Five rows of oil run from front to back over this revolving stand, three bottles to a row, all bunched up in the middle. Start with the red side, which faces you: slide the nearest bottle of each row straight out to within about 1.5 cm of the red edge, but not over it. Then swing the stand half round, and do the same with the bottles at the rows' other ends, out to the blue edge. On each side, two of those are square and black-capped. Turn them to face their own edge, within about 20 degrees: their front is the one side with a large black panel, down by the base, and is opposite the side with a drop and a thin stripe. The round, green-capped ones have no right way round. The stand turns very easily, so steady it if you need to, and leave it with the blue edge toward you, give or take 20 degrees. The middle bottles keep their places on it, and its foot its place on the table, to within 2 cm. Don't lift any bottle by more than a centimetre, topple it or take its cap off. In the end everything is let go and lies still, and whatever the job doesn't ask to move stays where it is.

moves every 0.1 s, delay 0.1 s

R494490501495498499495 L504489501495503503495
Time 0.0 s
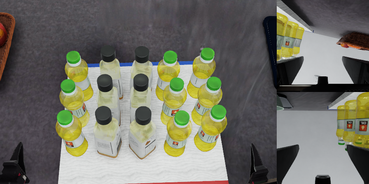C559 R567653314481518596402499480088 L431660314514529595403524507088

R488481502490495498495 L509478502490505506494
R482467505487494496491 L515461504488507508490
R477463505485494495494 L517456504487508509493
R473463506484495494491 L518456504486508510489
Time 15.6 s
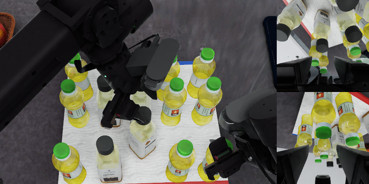C559 R538636308470579553413500452050 L505632319541590484541498591049

L495508498498500505500
L495508498498500504500
L495507499499500504500
L495508499498500504500
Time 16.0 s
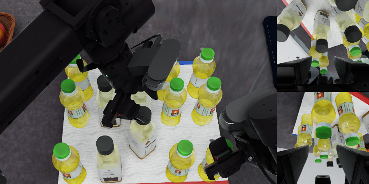C559 R538636308470579553413500452050 L505633319540590483541499591049

L496505499499500503500
L498504499
L499502500
hold
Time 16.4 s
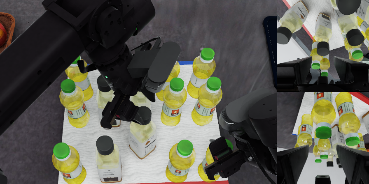C559 R538636308470579553413500452050 L504634319538591483541500591049

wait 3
R509495508498503503500 L500515500500504501500
R517490515497506506500 L500529500500507501500
R522487521496506507492 L501523501501506499500
R522488523496504507492 L502508502502503497500
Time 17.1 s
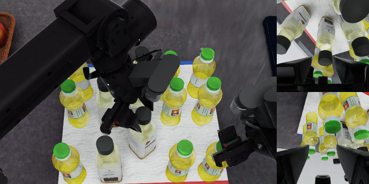C559 R545632315470579554409493460046 L503643318534591478546504588049

R520490522496502506495 L502498502502501497500
R515493525496502506500 L502497501501500498467
R511496529496502507500 L502497500501500498467
R509498528497502506500 L501497500501500498479
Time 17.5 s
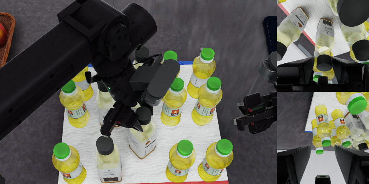C559 R552630325468580551407484466043 L504643318535591479547502588030

R505501530497503506492 L501495500500500499487
R503503534497504507492 L501493500500500499487
R502506531497503507495 L501492500500500498487
R501508531497504507500 L503493499500494498490
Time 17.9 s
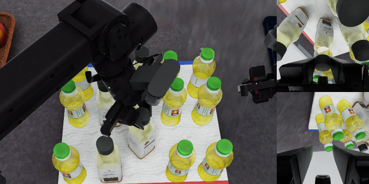C559 R554632336466580549407477472035 L503643318534592479547503588030

R500510533497504507500 L504493499501489497490
R501510530498504506500 L504492500501488497490
R501512530497504507493 L504493495501486497490
R500512533497505507493 L504493491501483497490
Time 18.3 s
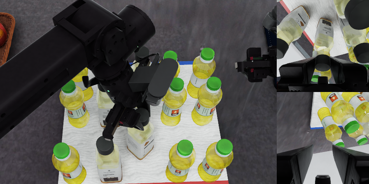C559 R554636347463580547407470478032 L503643318536592484536502593030

R500513528497504506500 L504493491501485497490
R500514527497504506495 L505493491500484497490
R500515530496505507500 L505493491501482497490
R500515526497504506500 L504493491501485497490
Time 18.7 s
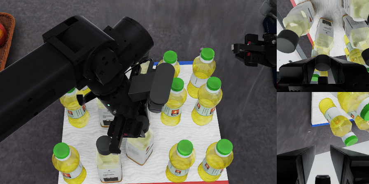C559 R555642358461580546408463486025 L503643314538592492517501599030

R500516525496504506500 L504493490500484497490
R500517529496505507500 L504493490500482497490
R500516523497504506500 L504493492500485497490
R500519522496504505493 L504493490500484496490
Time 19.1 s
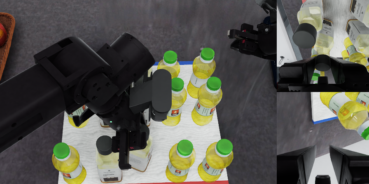C559 R555649367459580544410457494024 L503643309538592499499502600030

R499519526496504506493 L503493490501481496490
R500517521497503505500 L503493492501485497490
R501521519496504505500 L504493495501484497490
R500522523496505506500 L503493498501481497490
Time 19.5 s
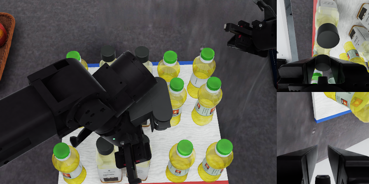C559 R555655377457579543412452501018 L503643305537592508477501597030

R499519517497503505500 L503493499502485497490
R498521514496503505494 L503493502501484496490
R496522519496504506494 L503493503501481496490
R494531520494505506495 L502493504502477496490
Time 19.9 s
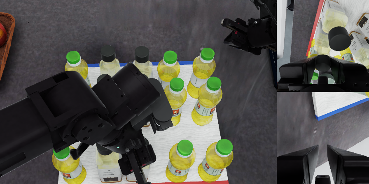C559 R554662383455579542415448506012 L502643305535592515460500592030

R492534516493505506500 L502493504502476497490
R486529513495505506500 L502493505502476497490
R480526511496504506500 L502493505502476497490
R477524509495504506500 L501493506502476497490
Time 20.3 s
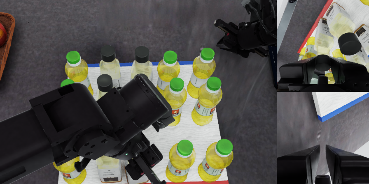C559 R550674388453579539419443517010 L502643304529593525435500576030

R479522507495504505500 L501493506502476497490
R487515504497503504500 L501493506503483497490
R489513503497503503500 L501493506503483497490
R489513503497503503500 L501493506503481497490
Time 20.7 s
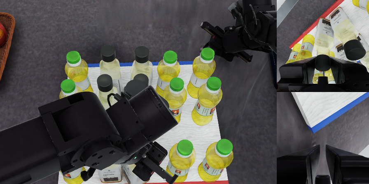C559 R545678390451578539422441521010 L502643304524593529422500563030

R492513501497502502500 L501493506503484498490
R492512501497501502500 L501493506503484498490
R493510502498502502500 L500493507503483498490
R493511501498502502500 L500493507504484498490
